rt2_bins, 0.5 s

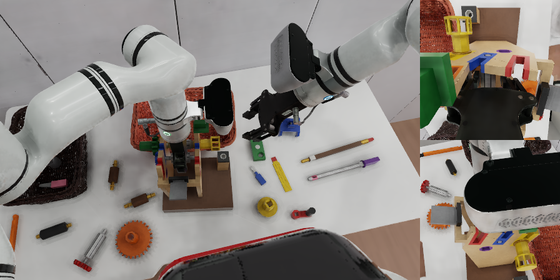R 373 -101 297, 15 51 -85, 96 -27 1, 41. L 374 45 193, 0 -1 -100, -98 17 -1, 35. Camera 112 38 792, 44 -10 -89, -21 -98 0

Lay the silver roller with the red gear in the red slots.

0 128 128 128 128 128 128 80 129 129 160 129 128 128 95
